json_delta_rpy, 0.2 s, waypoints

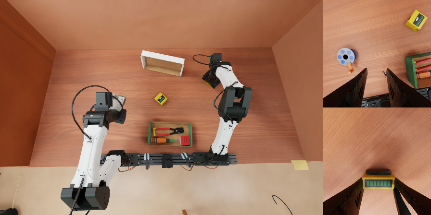R 476 -299 18, 14 -15 -98, -73 -68 0, 56. L 234 240 150, 33 -8 -94, -25 -97 -1, 41. Camera 39 25 878, 30 0 -95, -1 -100 0

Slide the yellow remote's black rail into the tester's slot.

{"right": {"position": {"x": 1.2, "y": 2.0, "z": 6.1}, "rotation": {"roll": 0.0, "pitch": -0.5, "yaw": 0.5}, "grip": 0.17}, "left": {"position": {"x": 0.2, "y": -0.1, "z": 0.3}, "rotation": {"roll": -0.1, "pitch": -0.3, "yaw": -0.1}, "grip": 0.43}}
